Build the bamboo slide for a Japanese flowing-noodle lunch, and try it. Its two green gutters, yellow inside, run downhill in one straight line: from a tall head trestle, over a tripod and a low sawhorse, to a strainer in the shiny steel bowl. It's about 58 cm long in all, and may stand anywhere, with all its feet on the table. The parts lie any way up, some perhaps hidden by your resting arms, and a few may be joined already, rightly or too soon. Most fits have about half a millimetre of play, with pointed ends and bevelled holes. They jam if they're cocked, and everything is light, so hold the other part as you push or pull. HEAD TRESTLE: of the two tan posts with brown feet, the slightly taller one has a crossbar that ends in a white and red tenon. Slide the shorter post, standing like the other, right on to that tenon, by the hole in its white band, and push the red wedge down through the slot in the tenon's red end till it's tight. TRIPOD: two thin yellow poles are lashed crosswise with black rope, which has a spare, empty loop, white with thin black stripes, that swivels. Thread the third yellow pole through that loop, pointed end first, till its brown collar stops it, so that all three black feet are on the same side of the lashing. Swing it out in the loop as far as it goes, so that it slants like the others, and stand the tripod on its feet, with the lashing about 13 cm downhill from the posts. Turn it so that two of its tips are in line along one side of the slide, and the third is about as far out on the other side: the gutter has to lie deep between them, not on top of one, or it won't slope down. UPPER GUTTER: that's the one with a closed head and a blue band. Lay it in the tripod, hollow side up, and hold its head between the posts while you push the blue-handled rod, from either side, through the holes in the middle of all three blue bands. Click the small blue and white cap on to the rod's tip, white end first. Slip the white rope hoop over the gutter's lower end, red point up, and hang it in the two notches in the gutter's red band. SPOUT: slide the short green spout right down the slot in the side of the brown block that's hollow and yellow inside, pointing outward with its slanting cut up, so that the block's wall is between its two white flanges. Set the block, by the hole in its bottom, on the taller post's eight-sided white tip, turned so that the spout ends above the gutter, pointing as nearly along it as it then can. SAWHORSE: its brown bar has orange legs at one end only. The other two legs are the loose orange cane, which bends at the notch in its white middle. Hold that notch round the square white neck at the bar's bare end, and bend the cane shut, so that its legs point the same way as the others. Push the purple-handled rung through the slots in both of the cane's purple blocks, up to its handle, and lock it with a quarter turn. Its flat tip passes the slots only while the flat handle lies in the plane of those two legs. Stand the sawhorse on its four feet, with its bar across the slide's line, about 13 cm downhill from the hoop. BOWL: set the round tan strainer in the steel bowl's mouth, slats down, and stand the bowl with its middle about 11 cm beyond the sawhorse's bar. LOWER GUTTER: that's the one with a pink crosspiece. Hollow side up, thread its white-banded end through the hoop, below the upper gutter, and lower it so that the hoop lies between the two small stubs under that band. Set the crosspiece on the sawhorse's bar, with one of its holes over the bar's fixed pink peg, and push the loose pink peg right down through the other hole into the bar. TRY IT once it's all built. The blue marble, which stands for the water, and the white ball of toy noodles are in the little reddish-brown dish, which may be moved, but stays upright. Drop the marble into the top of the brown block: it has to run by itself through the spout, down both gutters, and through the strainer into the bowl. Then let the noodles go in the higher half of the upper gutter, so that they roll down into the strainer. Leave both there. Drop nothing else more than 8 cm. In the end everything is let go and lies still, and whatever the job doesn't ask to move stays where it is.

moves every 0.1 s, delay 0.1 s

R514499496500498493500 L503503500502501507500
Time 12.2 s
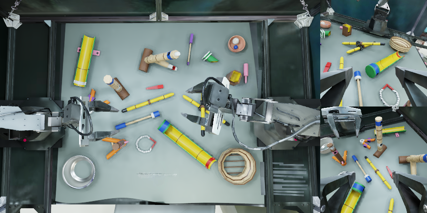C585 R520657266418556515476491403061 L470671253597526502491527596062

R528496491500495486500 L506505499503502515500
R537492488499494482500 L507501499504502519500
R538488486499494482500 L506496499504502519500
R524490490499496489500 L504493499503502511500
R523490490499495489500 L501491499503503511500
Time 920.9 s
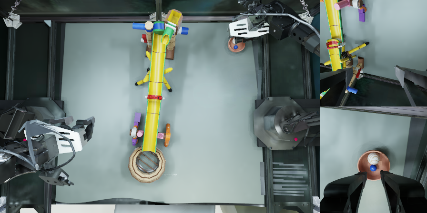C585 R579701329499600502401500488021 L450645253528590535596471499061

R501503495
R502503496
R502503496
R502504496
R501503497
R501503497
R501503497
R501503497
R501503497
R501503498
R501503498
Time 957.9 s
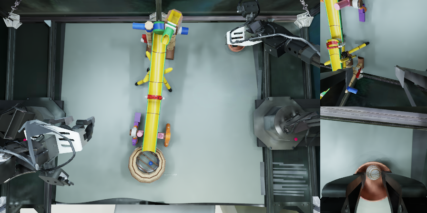C585 R579711333497596526401500488025 L450645253528590535596471499061

R500460503
R497446510
R494436512503499501490
R492431511503498500490
R485429509504493499490
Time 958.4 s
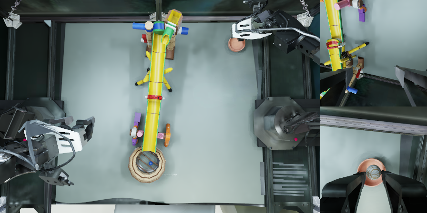C585 R580692334499597525401502488025 L450645253528590535596471499061

R478430507504489499490
R468436505504484499490
R463441505505481498490
R459448503505479498490
R458456502505478497490
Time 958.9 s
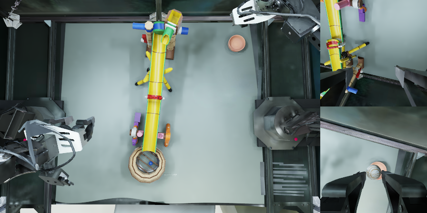C585 R569668336497596528406507466025 L450645253528590535596471499061

R457462500505477497490
R457464499505478497490
R457466497506478497490
R457467495506478497490
R457469493506479497490
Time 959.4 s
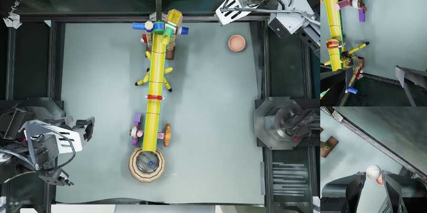C585 R552656336493594532423516438024 L450645253528590535596471499061

R458471491505479497490
R469478493504485499490
R470479491504486499490
R468477490505484498490
R472479490504486499490
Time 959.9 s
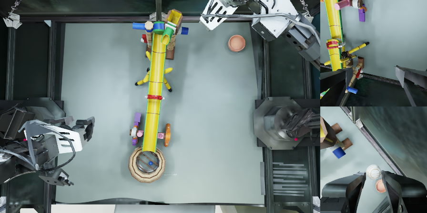C585 R539649333490593534442523422024 L450645253528590535596471499061

R469480486505485499490
R468479486505484499490
R472481487504486499490
R470481483504485499490
R469480482505484499490
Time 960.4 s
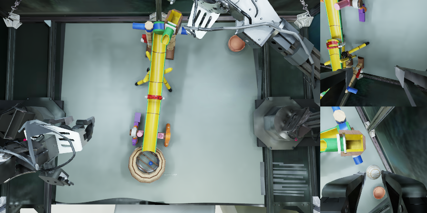C585 R527644328487592536460528413024 L450645253528590535596471499061

R473482484505486500490
R471483480505485500490
R470483479506484499490
R475484481505486500490
R473487477504486500490
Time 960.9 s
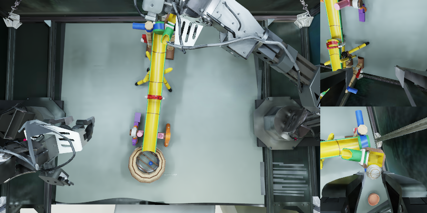C585 R515641321482591538482535408024 L450645253528590535596471499061

R471489476505484499490
R475490479505486500490
R475498477505487500490
R474505478505487501490
R477508481504488500490
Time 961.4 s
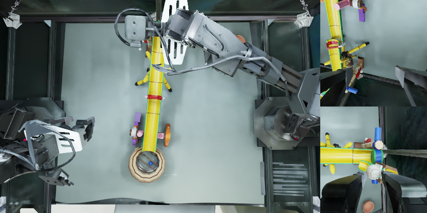C585 R505642313477589539501541409024 L450645253528590535596471499061

R484519483503491500490
R489528486502493500490
R492528490502495501490
R498525491501497502490
R501522491501498503490
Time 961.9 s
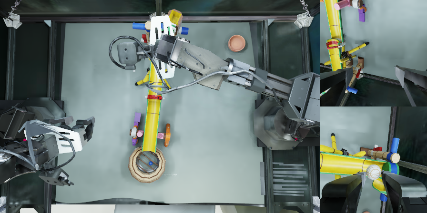C585 R500658309477589539511542410024 L450645253528590535596471499061

R503516492501498504490
R502506493501498504490
R502503494500499503490
R501501494500499503490
R500501495500499503490
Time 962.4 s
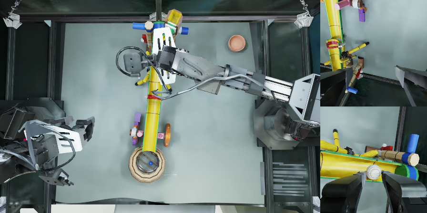C585 R502668308476590538513541410024 L450645253528590535596471499061

R499498495501499504490
R499494496501500504490
R499492496501500504490
R498492496501499504490
R498494496501499503490
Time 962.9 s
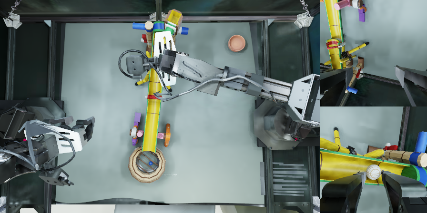C585 R502672307476589538513542410024 L450645253528590535596471499061

R498494496501500503490
R499494496
R499493496
R500492497
R500492496
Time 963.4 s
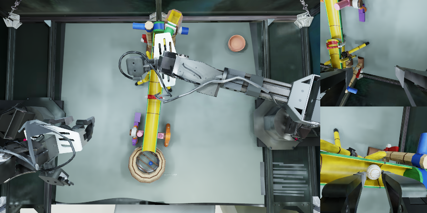C585 R501673307475589538512542410024 L450645253528590535596471499061

R500492497
R500492497
R500491497
R500491497
R500492497
R500493497
R499495498
R499496499
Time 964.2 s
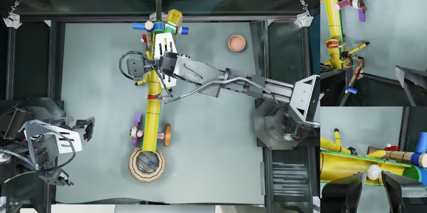C585 R502672307474589539512542410024 L450645253528590535596471499061

R499496499
R499497499
R499496499
R499497499
R499496499
R498497499
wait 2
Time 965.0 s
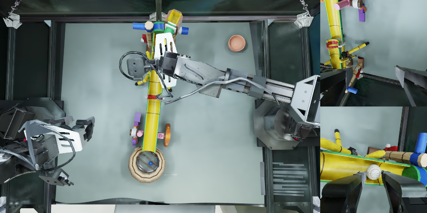C585 R502672306474588539512543410024 L450645253528590535596471499061

hold
R499499500500500501514
R499498500500500501508
R500499500500500500506
hold
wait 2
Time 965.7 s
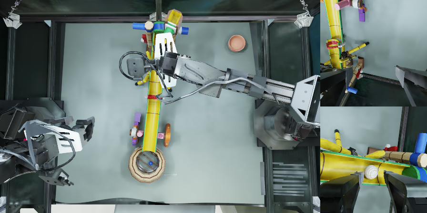C585 R502672306474588539512543410032 L450645253528590535596471499061

hold
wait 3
R501493497
R503486493
R503479488
R504476485
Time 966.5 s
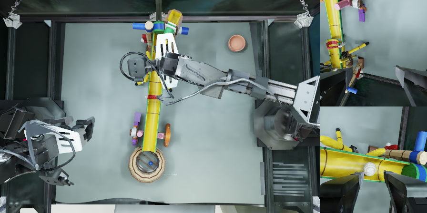C585 R503669305475589539512543410032 L450645253528590535596471499061

R505474482
R506474480
R516476482500500500500
R526479483499501499500
R523489490
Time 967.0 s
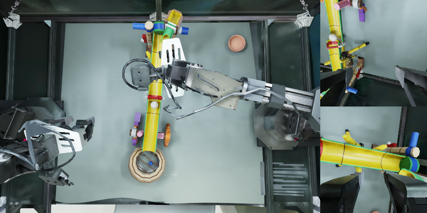C585 R508657297474588538512542410032 L450645253528590535596471499061

R528496493499502497500
R534500493499502495500
R539499492499502495500
R540499491499502495500
R541500491499502495500
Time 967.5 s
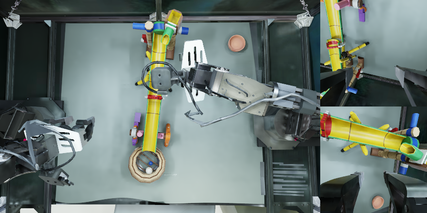C585 R523653293478590538511541409032 L450645253528590535596471499061

R540501491499502495500
R540501491499502495500
R541501492499503494500
R540502492499503494500
R540502492499502494500
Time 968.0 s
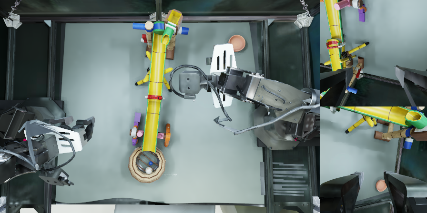C585 R541650290483591538509540409032 L450645253528590535596471499061

R540501492499502494500
R537502493499502494500
R525505495499501494500
R521506496499501494500
R519506496499501495500
